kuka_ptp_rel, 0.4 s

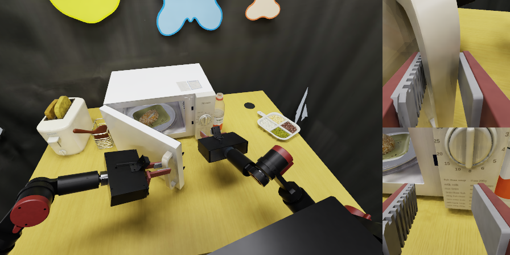R joints 112 -75 -114 -115 -7 66 35, 545 -254 136, 94 2 -35, -1 -100 -9, 37. L joints -115 -84 145 -109 -54 50 26, 425 -56 175, 7 -94 -33, -100 -8 0, 20. Torso joints 481. Base. Head -20 43. Camera 102 -22 638, 68 -25 -69, -36 -93 -1

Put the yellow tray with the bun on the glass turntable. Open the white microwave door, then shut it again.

R: PTP_REL {A1 2.94, A2 7.91, A3 -13.18, A4 -0.09, A5 -14.02, A6 -1.99, A7 -18.55}
R: GRIP(44.8)
L: PTP_REL {A1 1.02, A2 -15.03, A3 1.01, A4 11.63, A5 20.01, A6 -2.49, A7 -9.61}
L: GRIP(0.0)
